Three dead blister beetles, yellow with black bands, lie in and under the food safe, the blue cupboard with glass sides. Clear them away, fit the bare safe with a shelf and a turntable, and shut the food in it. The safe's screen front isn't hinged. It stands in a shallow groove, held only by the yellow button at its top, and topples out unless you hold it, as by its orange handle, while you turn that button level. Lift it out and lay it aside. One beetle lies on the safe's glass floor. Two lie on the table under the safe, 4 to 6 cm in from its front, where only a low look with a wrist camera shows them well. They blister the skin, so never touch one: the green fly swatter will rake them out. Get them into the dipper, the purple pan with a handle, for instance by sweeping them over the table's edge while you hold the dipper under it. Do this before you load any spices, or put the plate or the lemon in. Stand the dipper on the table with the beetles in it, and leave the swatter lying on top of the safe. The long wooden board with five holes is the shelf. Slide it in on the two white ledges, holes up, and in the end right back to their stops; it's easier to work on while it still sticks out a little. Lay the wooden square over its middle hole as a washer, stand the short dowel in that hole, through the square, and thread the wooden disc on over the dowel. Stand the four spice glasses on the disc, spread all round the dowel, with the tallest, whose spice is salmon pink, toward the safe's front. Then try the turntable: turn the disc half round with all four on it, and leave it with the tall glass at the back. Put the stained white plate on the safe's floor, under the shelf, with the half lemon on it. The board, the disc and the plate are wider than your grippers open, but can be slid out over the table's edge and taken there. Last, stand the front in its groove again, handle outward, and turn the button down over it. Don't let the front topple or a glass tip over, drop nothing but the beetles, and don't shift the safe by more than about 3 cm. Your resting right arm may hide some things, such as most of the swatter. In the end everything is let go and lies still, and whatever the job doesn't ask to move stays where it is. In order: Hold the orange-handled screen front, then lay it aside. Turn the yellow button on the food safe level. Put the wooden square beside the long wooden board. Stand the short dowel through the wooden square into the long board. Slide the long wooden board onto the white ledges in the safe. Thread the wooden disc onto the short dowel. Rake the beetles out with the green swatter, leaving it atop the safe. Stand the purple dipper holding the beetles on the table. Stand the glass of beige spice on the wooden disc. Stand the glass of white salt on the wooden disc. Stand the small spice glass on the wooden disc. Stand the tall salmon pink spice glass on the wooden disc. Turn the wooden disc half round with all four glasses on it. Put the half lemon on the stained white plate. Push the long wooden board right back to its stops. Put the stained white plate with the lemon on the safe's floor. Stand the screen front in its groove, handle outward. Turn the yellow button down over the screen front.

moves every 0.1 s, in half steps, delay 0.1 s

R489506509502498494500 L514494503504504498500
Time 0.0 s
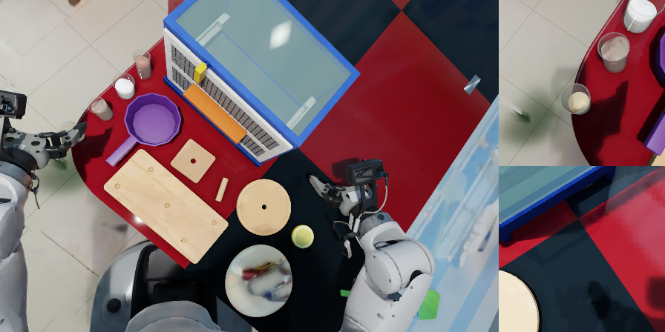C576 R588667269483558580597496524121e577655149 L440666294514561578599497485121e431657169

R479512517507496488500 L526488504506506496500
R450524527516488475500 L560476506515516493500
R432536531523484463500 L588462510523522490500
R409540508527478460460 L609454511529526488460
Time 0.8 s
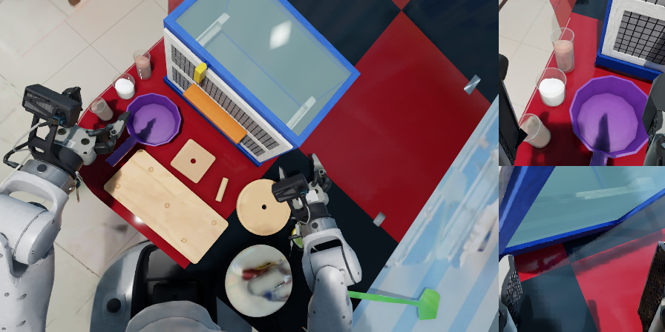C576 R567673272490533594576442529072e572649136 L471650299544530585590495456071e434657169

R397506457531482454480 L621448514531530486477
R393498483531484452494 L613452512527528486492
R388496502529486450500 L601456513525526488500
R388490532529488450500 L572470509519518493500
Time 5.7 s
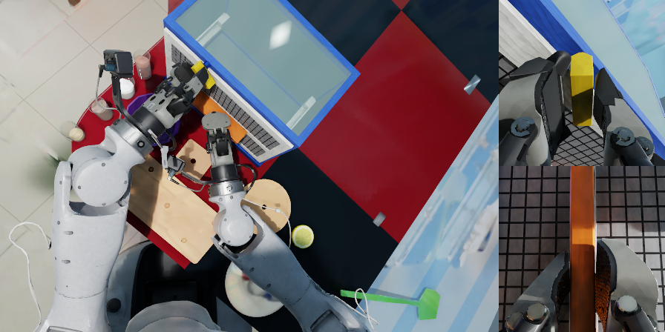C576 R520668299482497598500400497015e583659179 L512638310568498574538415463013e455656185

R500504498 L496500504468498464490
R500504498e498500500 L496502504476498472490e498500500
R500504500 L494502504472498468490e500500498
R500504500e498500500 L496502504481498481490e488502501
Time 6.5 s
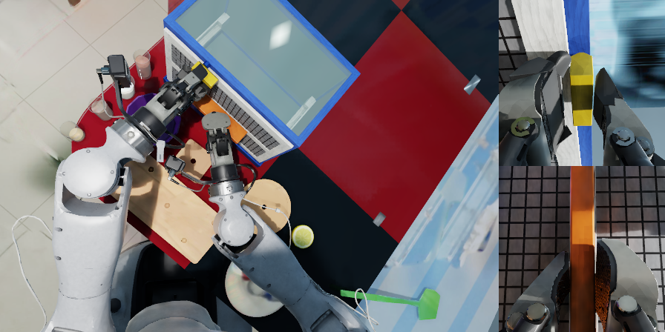C576 R520668299481497598500400497015e583659179 L512637310567497574500400497013e457655185

R500504500 L494502504e474506504
R500504500 L496502504
R500504500 L494502504
R500504500 L494502504
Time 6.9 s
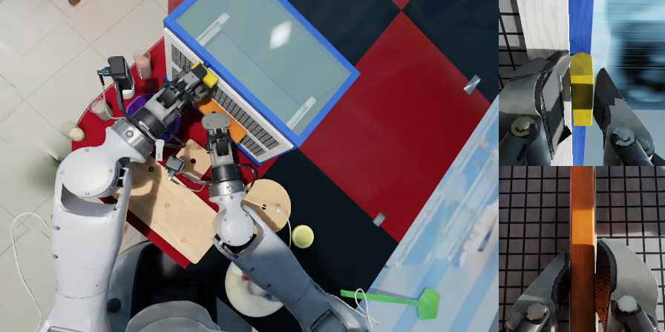C576 R520668299481497598500400497015e583659179 L512637310567497574496400500013e455656185

L494502504
L494502504
L494502504
L494502504500498502526
L494502504500498502526
L496502502500498502521
L496502502500498502505
hold
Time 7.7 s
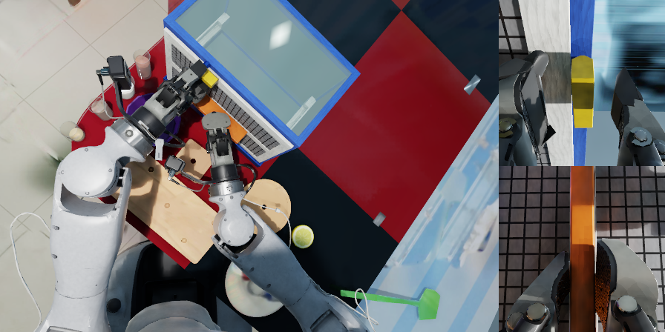C576 R520668299482497598500400497015e583659179 L512638311566498575497400500037e455656185

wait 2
L475502480
L453500459
L437502450
Re522492526 L437504448e452508447
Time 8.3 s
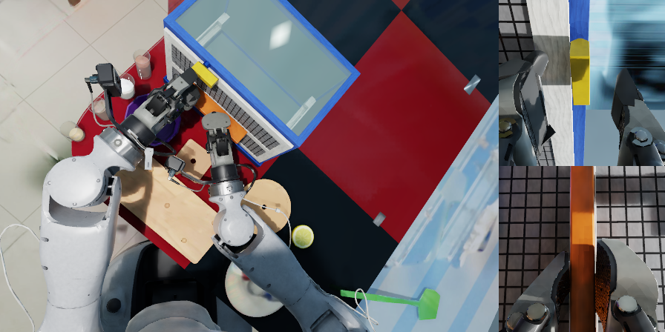C576 R520668299482497598500400497015e583659180 L506637305566498575497400500038e452657180

R493506491507502492490e524490532 L462504469e460506467
R487508485515500485490 L485506489
R483510481517498483490
R483510481515498485490e510492527
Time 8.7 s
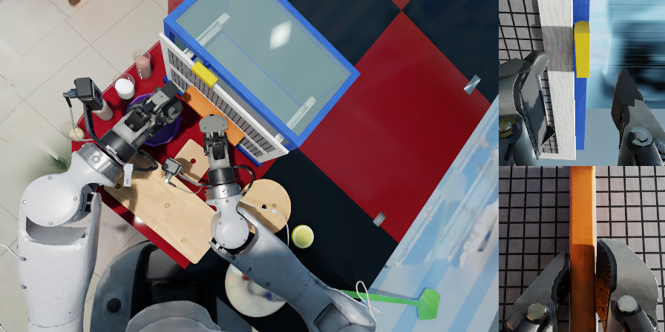C576 R518669297482491598495401490015e586658184 L500638300566498575497400500038e447658175

R489508489509500491490e510492525
R494504496
R498504498
R498504498
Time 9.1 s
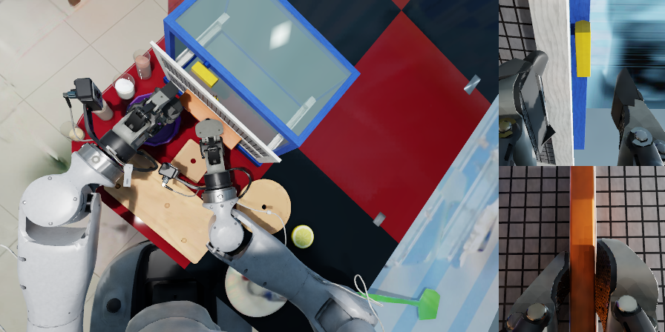C576 R517669296482487597490402485015e587657187 L500638300566498575497400500038e446658174

R498502498
hold
R498504498
R498504498
R496488496 L495508488
R494472494 L490518475500502500500
R509460462496486506490e568468503 L478546446500504500500
R521454433489470511490e613442490 L465564423500504500500
R543460403483456511490 L456584405498506502509
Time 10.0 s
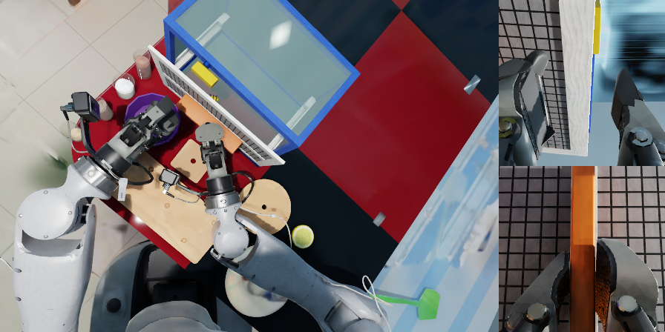C576 R517666291475492597493401490015e595652186 L497642292568496573497400498038e444657166

R554466383479448515490 L453586399498506502509
R572476381473448514490 L449592396496504502506
R582480387469450510490 L451592394496506502500
R593484396466454506490 L453594393496506504500
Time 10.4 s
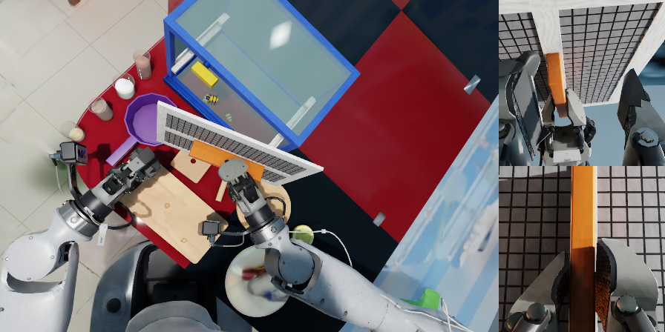C576 R527662269443503582507401509015e622626180 L489657272571495570496400497046e437652148

R601488403462458503490 L451594392496506504500
R612494417458464499490 L453592393496506502500
R617498428458468495490 L451592394496504502500e487466453
R628506445457476491490 L451592394496506502500e489470461
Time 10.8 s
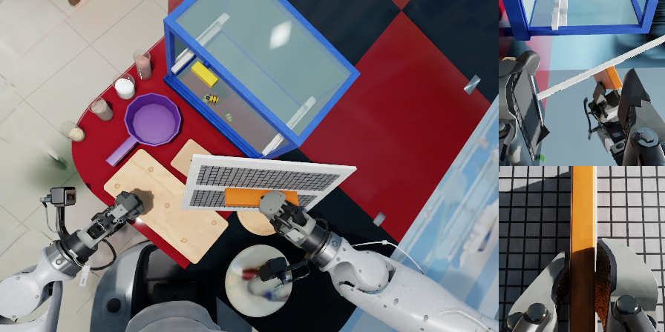C576 R548661249420522555506411544015e632582182 L479676248575496566497400497046e431644134

R635514455455482489490e466382522 L451590394496506502500
R638516473455492489490e470418522 L453586401498504504500
R637522483453496489490 L458580407496504502500
R636524501457504489490 L470558436
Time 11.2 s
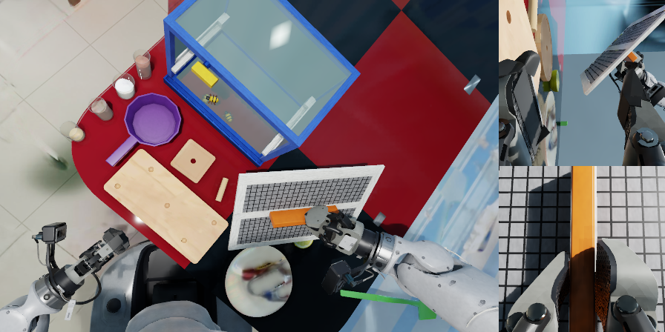C576 R575665241417543537497432574015e627564185 L471692228578496563498400497046e428640129

R637526515459510489490 L479538458498502502500
R630532527459518491490 L489516481
R626536537462524493490 L494508494
R617544548466532498490 Le518504499
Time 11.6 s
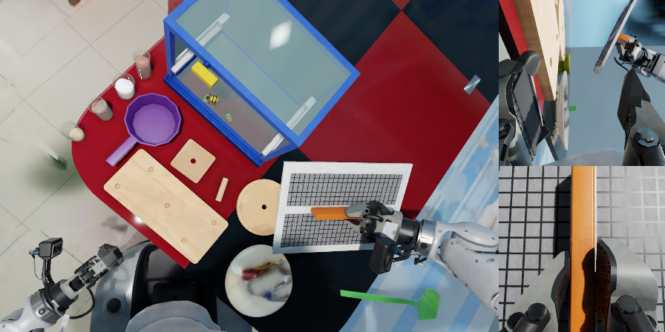C576 R598670244424557530502455589015e627565188 L468697222578497562498400498046e426639129

R614550556468538500490 Le522506499
R592552558474544504490 L498502504
R574552557481548509490 L498502504
R558554554485554513490
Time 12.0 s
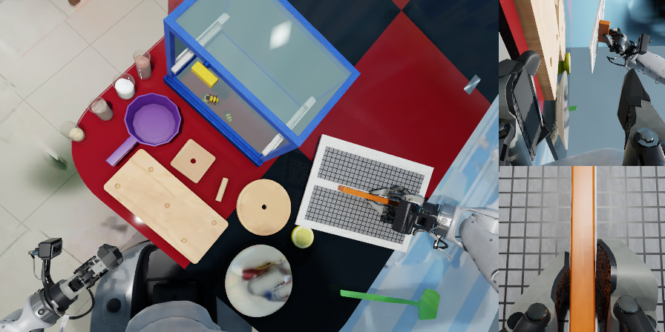C576 R620680253433564537529477593015e631579188 L468697222578497562498400498046e428639129

R554556558489558515490
R550556558491560517490
R548554563493562518490 Le514504501
R535548552495550516490 Le516504501
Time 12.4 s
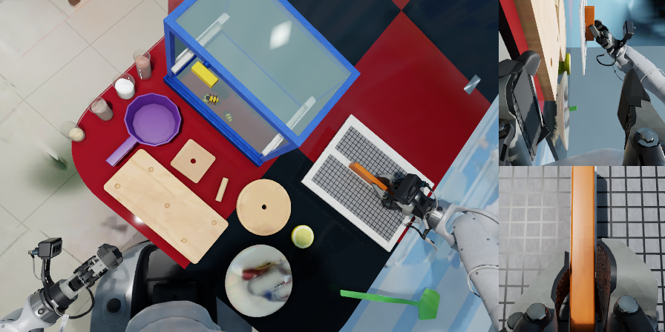C576 R632692263446564555566491575015e632598180 L468697222578497562499400498046e429640129

R523542544497536512490
R512538529500520506490
R501532518504508504490
R497532508
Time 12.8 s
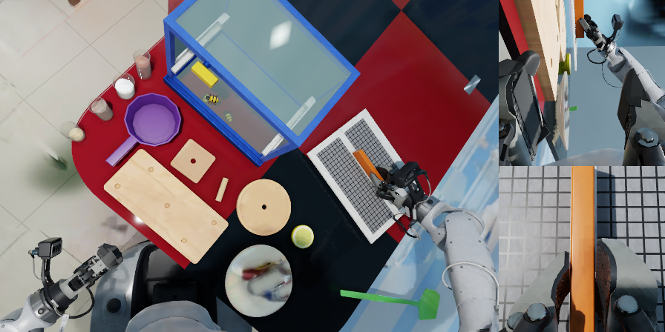C576 R636701269456563564581498558015e629613177 L468697222578497562499400498046e430640129

R498530506
R498514506502500500530e495510512
R496502506500500500530e501496508
R500500502500498498525
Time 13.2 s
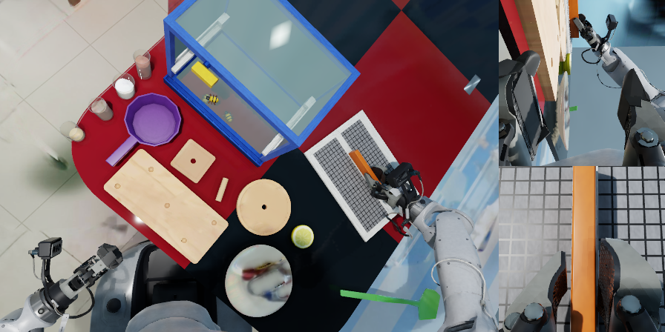C576 R636706269455562565582498558029e627619179 L468697223578498562499400498046e430640129

R500498504500498498507
hold
hold
hold
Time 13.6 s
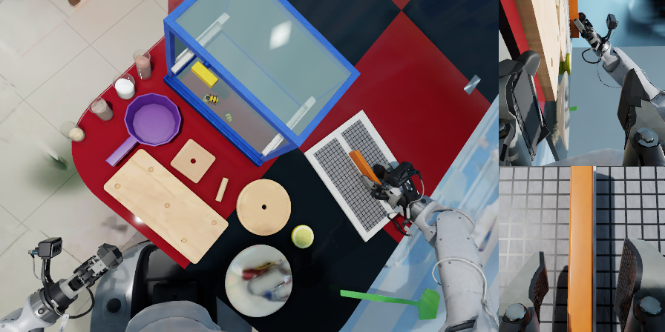C576 R636706270456562565582498558044e627618179 L468697223578498562499400498046e430640129

hold
hold
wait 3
R504488494
R507474488
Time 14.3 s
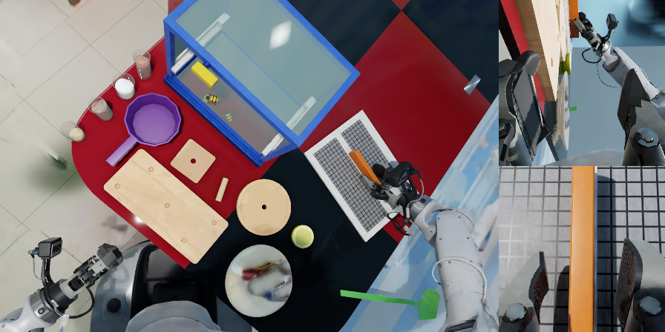C576 R636705269455562564581498558044e629614179 L468697223578498562499400498046e430640129

R495444484494504502500
R479424479486506505500
R436426468467504508500
R404436463455506511500
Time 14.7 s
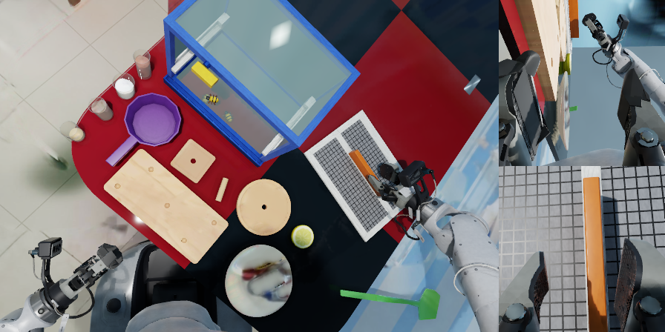C576 R633693268456562565585505553044e631598181 L468697223578498562499400498046e430640129

R381450452449506509500
R383452450452508505500
R379462450458508503500
R377472448460510501500e454414523
